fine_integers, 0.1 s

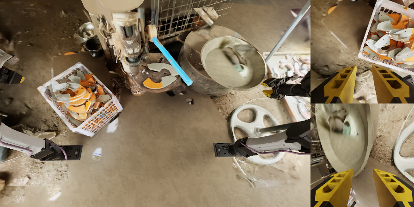R 338 -666 320, 53 20 -82, -66 -50 -55, 44. L 350 645 371, 29 -18 -94, -44 -90 3, 33. Camera 8 13 927, 35 -6 -93, -2 -100 6
33848,-66593,32009,-23317,12278,-5398,4422,35025,64545,37058,29155,-6616,4977,3313

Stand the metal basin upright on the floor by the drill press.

34436,-67144,30757,-22193,12893,-5145,4415,35415,64655,37429,29236,-6702,5338,3386
